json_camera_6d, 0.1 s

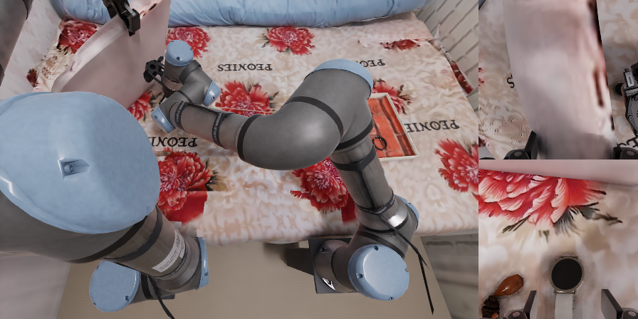R -300 -241 836, -42 21 88, 38 -84 38, 63. L -346 -401 581, -33 14 93, 71 69 14, 63. Camera 739, 2 -41 -91
{"right": {"position": [-0.300, -0.241, 0.836], "rotation": [-0.824, -0.499, -0.269, 0.384, -0.841, 0.382], "gripper": 0.063}, "left": {"position": [-0.346, -0.401, 0.581], "rotation": [0.627, -0.707, 0.329, 0.707, 0.693, 0.142], "gripper": 0.063}}

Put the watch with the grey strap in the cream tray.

{"right": {"position": [-0.322, -0.237, 0.867], "rotation": [-0.823, -0.500, -0.271, 0.385, -0.840, 0.381], "gripper": 0.063}, "left": {"position": [-0.345, -0.399, 0.583], "rotation": [0.628, -0.705, 0.330, 0.708, 0.693, 0.135], "gripper": 0.023}}
